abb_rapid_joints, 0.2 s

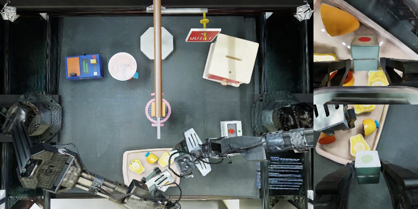R joints 15 -2 43 24 9 -29, -129 -77 93, -25 59 -77, 92 39 1, 37. L joints -28 43 -25 3 80 22, -220 25 28, 11 10 -99, -61 79 1, 47. Camera 19 -3 861, 4 0 -100, 0 -100 0
T_ROB_R: MoveAbsJ [15.4,-2.3,42.6,24.0,9.5,-29.0], vmax, fine, tool0;
T_ROB_R: g_MoveTo 37.1;
T_ROB_L: MoveAbsJ [-27.8,43.2,-24.6,3.3,79.6,22.4], vmax, fine, tool0;
T_ROB_L: g_MoveTo 46.6;

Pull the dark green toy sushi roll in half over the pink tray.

T_ROB_R: g_MoveTo 0.0;
T_ROB_L: MoveAbsJ [-27.7,37.1,-24.1,2.8,82.1,22.5], vmax, fine, tool0;
T_ROB_L: g_MoveTo 59.9;
